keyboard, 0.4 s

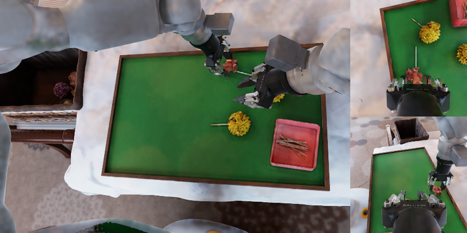R -48 667 266, -61 77 20, 31 1 95, 32. L -82 826 407, 23 97 -7, -28 0 -96, 47. Camera 914, -27 91 31, 96 28 0

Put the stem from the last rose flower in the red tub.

L> a5 r23 w1 x45
